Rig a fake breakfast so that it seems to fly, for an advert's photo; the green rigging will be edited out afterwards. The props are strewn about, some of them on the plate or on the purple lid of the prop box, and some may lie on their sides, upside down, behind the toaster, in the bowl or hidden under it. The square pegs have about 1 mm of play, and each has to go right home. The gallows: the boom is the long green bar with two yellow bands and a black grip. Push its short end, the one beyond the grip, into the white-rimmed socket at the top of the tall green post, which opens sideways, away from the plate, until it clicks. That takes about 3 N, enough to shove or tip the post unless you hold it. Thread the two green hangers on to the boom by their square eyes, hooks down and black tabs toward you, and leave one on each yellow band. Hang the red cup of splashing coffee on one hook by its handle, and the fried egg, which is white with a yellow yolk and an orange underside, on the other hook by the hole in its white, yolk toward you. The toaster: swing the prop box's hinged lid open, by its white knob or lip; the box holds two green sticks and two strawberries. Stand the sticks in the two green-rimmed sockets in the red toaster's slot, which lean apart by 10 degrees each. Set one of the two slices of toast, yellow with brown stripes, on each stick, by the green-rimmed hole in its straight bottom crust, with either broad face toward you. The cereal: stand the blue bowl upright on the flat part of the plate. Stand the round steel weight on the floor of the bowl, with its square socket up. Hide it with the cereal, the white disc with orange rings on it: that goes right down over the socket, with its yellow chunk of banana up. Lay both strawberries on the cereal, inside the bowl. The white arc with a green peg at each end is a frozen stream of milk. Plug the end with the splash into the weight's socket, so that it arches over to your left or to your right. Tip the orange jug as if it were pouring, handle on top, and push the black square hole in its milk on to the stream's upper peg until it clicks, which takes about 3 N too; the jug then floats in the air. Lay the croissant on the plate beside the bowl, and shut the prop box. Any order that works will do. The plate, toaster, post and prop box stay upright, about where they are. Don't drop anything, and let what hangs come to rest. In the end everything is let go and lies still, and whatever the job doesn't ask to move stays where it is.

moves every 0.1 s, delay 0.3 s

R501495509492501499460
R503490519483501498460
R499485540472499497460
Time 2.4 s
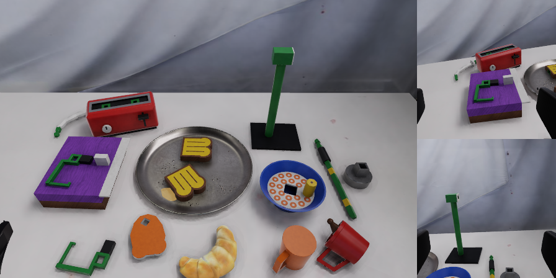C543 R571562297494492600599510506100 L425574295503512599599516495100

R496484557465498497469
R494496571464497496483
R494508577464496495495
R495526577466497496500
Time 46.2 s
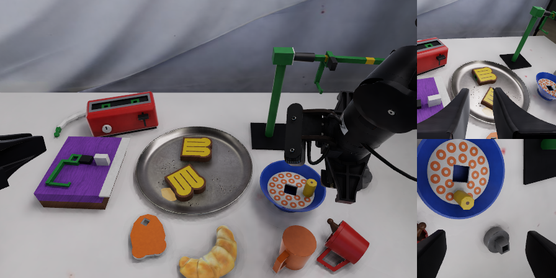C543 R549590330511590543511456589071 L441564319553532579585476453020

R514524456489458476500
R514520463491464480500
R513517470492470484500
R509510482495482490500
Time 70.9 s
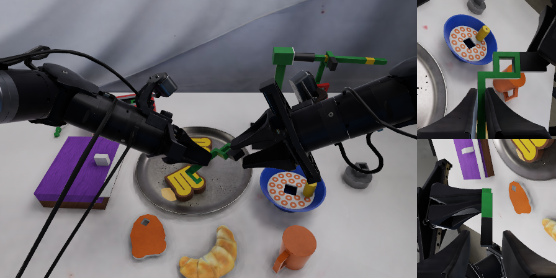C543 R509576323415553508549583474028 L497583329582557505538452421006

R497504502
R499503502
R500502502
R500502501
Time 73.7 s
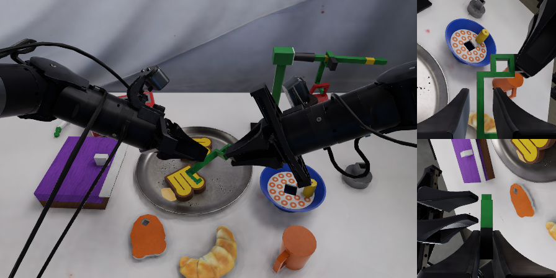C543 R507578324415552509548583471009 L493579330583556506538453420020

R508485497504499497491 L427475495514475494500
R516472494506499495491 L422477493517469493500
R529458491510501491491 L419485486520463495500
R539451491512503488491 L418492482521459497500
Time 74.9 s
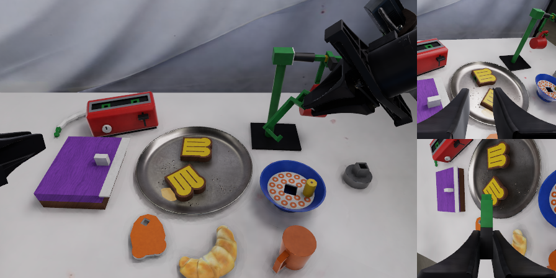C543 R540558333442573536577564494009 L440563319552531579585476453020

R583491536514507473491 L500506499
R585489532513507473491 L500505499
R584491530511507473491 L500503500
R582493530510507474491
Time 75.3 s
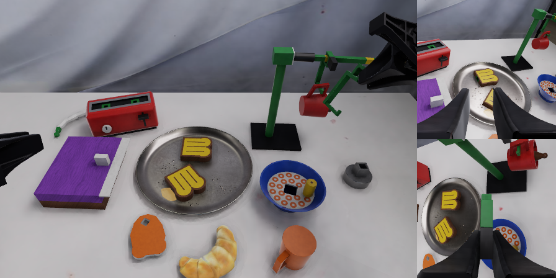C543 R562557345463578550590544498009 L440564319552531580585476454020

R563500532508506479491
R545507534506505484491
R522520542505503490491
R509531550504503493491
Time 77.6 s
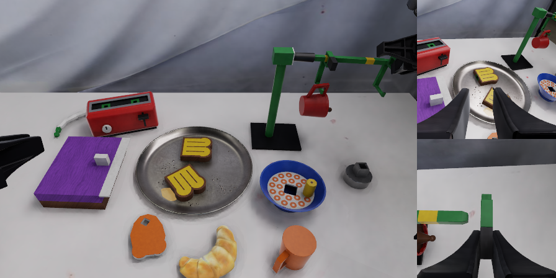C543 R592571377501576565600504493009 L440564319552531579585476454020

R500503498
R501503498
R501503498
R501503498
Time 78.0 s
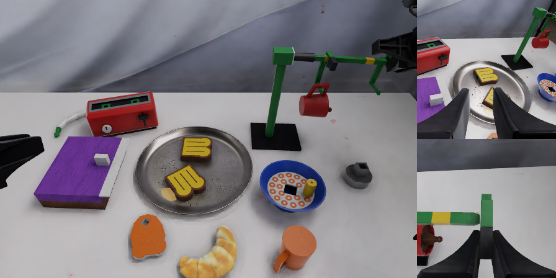C543 R590571377501576565600504493009 L440564319552531579585476454020

R501502498
R501502499
hold
hold
hold
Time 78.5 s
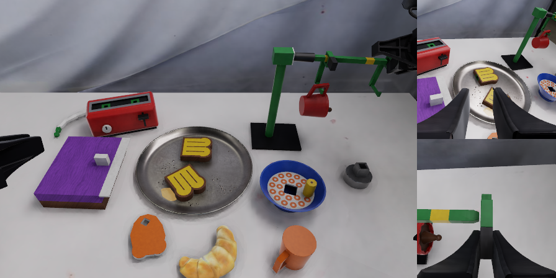C543 R590571376501577564600504493009 L440564319552531579585476454020

hold
R498500500
R497500500501500500491
R496499500
R495499501
R493499501
R492499501
R492500501
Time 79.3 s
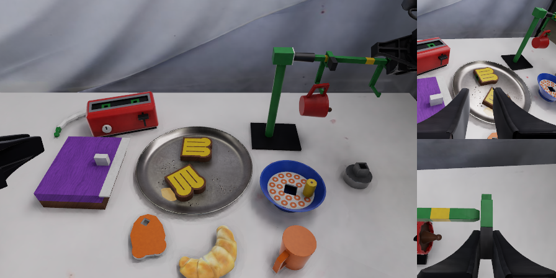C543 R590571376501576565600504493009 L440564319552531579585476454020

R492500500
R495500500
R497500500
hold
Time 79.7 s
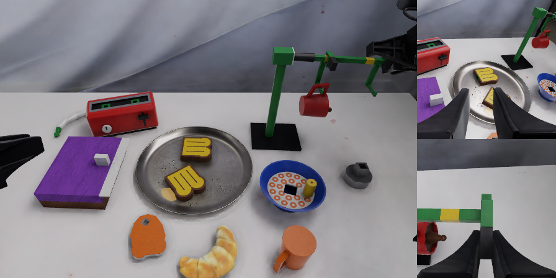C543 R588571376501576565600504493009 L440564319552531579585476454020

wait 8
R495499501
R490499501
R490499501
R492499501
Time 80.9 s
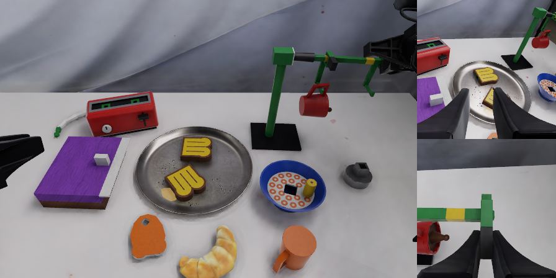C543 R587571376501576565600504493009 L440564319552531579585476454020

R493499501
R492499501
R492499501
R493498501
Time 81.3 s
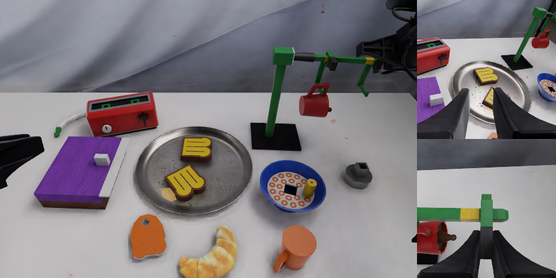C543 R584571377501576565600504493009 L440564319552531579585476454020

R495498501
R497498501
hold
hold
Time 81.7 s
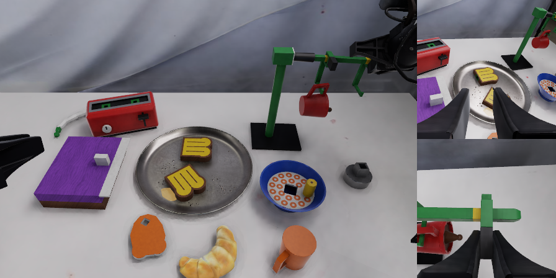C543 R581571377501576565600504493009 L440564319552531579585476454020

hold
hold
hold
R500499500501500500522 L509514501495506505540
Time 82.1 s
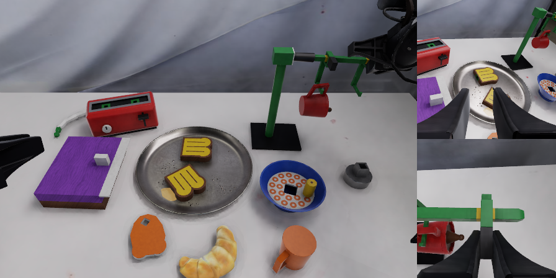C543 R580571377501576565600504493009 L440564319552531579585476454020

R500499500500500500522 L517527503491512511540
R500490491500500500516 L527547502487522520540
R501482482 L532561502485528526540
R500481474498499501500 L534568499487532531532
R500486469497498502500 L533569496490534533515
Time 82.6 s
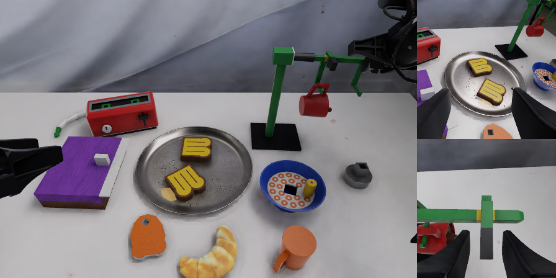C543 R580570377502576565600504493030 L446572319559542569580477445067

R496503456493493505500 L531567494495536533500
R494516445491489508500 L530565493498537531500
R485523430492483512500 L525554494501533526500
R477523422495479516500 L520544496503528521500
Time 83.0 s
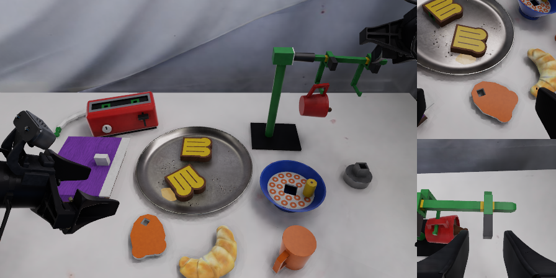C543 R580562368499575566600505496030 L459595318561571534558488419098

R467517419504477518500 L510525500504517513500
R459510421512477520500 L503510504504508507500
R457500430524482519500 L499501506504503504500
R457493439533486518500 L498499507504501503500
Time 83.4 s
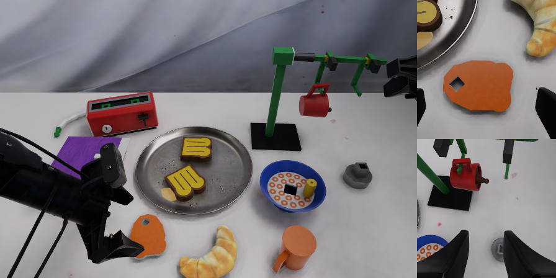C543 R576567346479578560598517512030 L466610314552584514532496405098

R469489456535494512500 L498500506503500502500
R479487470533499508500 L498500505503500502500
R490490485522501505500 L499499504
R495493494511501503500 L499499503
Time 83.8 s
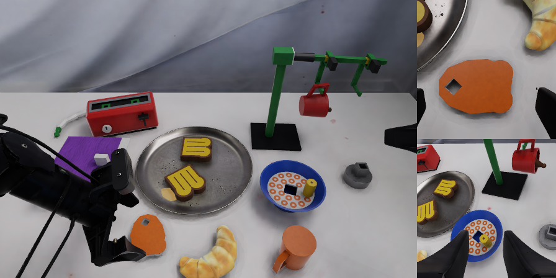C543 R564568322454554571589528536030 L467612314550586512527498404098

R498496499504500502500
R498498499502500503500
R498499499501500503500
R498500499501500503500
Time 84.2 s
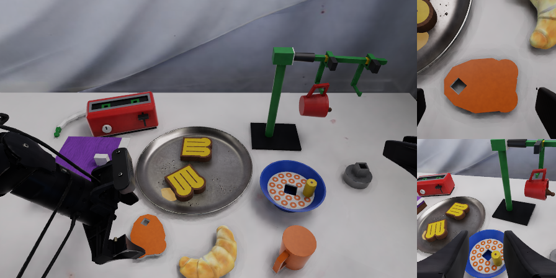C543 R560565317453535581588522541030 L466612315548586514527501404098

hold
hold
hold
hold
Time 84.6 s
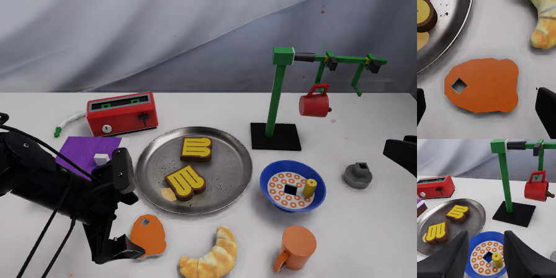C543 R560565317453533582588523541030 L466612315548586514527501404098

hold
hold
L504509500500498499500
L507516500500496499500
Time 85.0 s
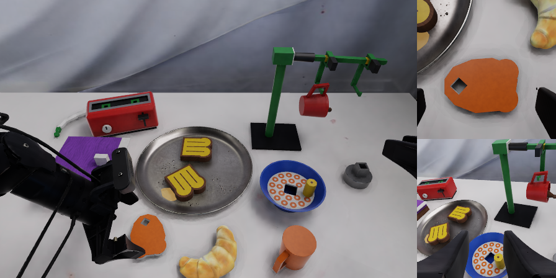C543 R560565317452533582588524542030 L466612315548587514527501404098

L509521499499496499500
L507521497498496499500
L505519497498498499500
L504517496
L503516496
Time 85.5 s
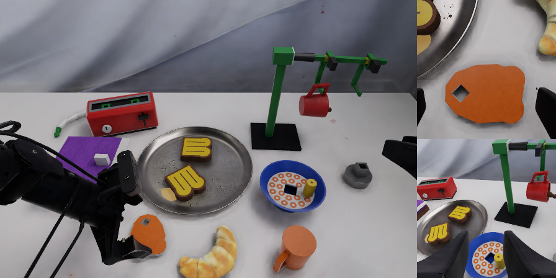C543 R560565317452533582588524542030 L468615317548586517530502405098

L502515495
L502514495
L502514494
L502513494497499501500
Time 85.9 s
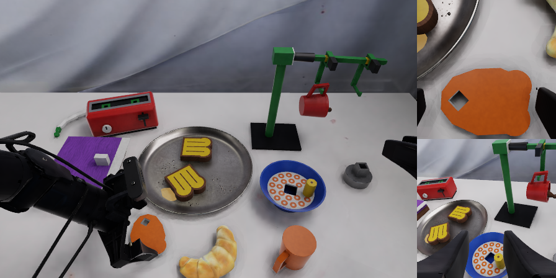C543 R560565317452533582588524542030 L470619317549585518531502405098

L501511494497499501500
L500508494
L499506494
L499506494
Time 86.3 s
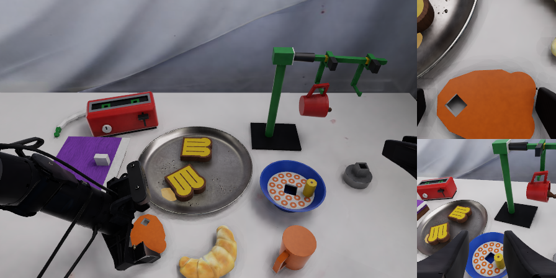C543 R560565317452533582588524542030 L471622317548586518531503405098

L500506494
L500506494
L500504495
L499503497
L500502498
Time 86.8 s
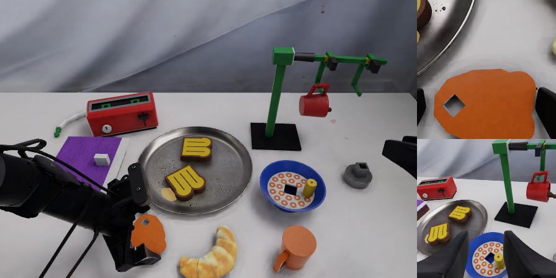C543 R560565317452533582588524542030 L471622317548586517532501405098

L500501499
hold
hold
hold
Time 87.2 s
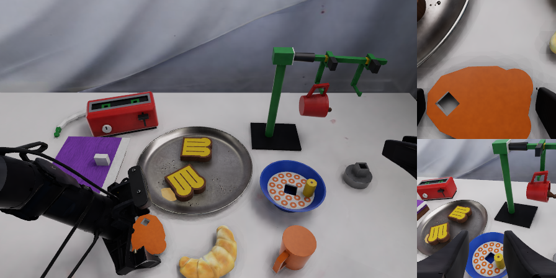C543 R560565317452533582588524542030 L471623316548586516532500405098

R507515501493500493540 L500500500500501500460
R514531501487501486540 L500500500500501500460
R532547501481504472533 L500500500500500500460
R548558502478506462514 L500499500500500500460
R562548508483506454500 L501485501500499499460
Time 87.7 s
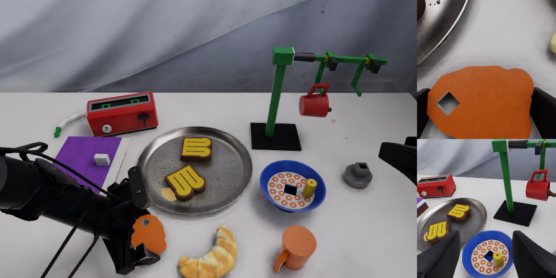C543 R561568316454539580589521541065 L471623316548586516532500405085

R570533513489505450500 L502470502499499498490
R568507526499501448500 L507462503492487493490
R562489537507497448500 L513459505485476488490
R544466550516491450500 L517465507479466484490
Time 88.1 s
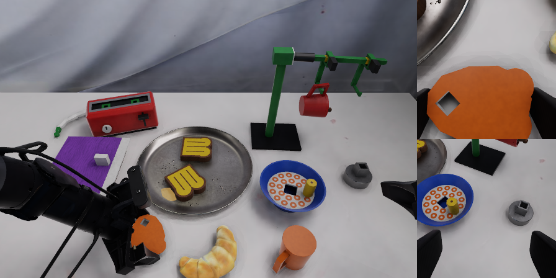C543 R577585317483570569593488536079 L470621316548586516533499406085

R527452558522486453500 L519469507475463482490
R500441562527480459500 L520470508473462481490
R479436562529475464500 L521468509472462480490
R456438555529470470500 L522467509470462480490
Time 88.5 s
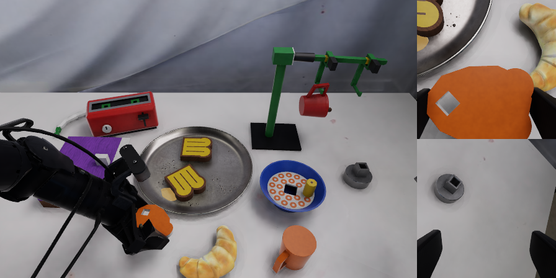C543 R593581330515564576568438539079 L475612317554583514559475423085

R439441547528466475500 L522466509469463479490
R423450535525462480500 L521464509468464479490
R414456524523460484500 L521463508468465479490
R408466510520458488500 L521461508467467479490
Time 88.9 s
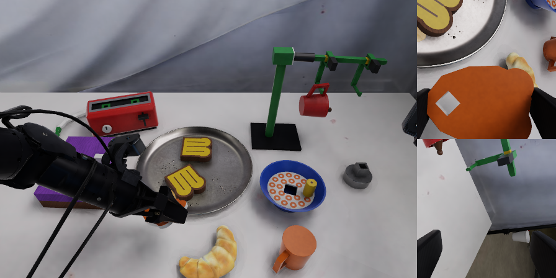C543 R586567346510538592534412533079 L480605318563577513575446462085

R404473499517457490500 L521460508466469478490
R403482485513456492500 L521458507464471478490
R405488475511456493500 L520457506463472478490
R409497462507455494500 L519456506462473478490
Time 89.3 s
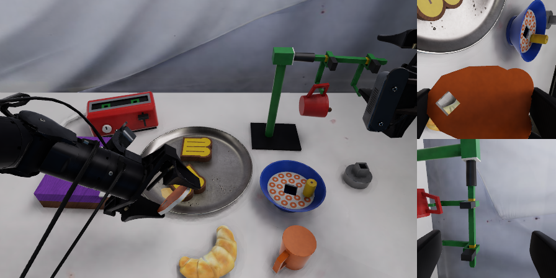C543 R557555354470517594502402518079 L488596320574566513563426523085

R414503453504454494500 L518456506461475478490
R422511443500453494500 L517453505460477477490
R430516435498453493500 L516452504459479477490
R446517438496459494500 L515451503458481477490
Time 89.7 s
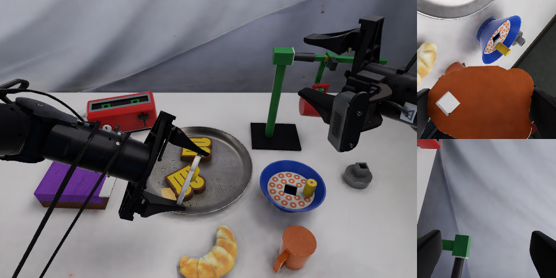C543 R529554345431514571488401507079 L494586322583554512532437571085

R460516443495465494500 L514449502458483477490
R476509463496478497500 L512454501463487480490
R487503479497488499500 L509458501469490483490
R493499490498494500500 L505469500482494489490
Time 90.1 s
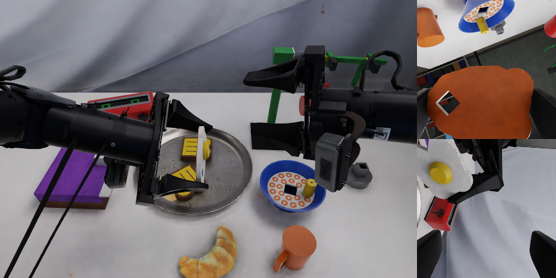C543 R511560327408521534478402503079 L499574323591540510500475597085

R495498493499496500500 L503478500493497493490
R495498493499496500500 L501484500499499496490
R495498494499496501500 L501486499502500497490
R496498495499497501500 L501486499502501497490
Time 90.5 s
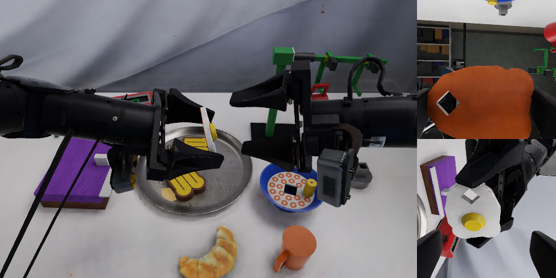C543 R508561323406523527476403502079 L501567323594531510488503599085

R498499497 L501487499502501497490
L501489500502501498490
L500492500
L499496500
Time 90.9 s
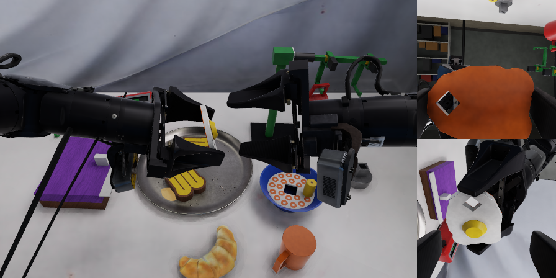C543 R507560321406523524477403503079 L501565323595530510489503599085

hold
hold
hold
hold
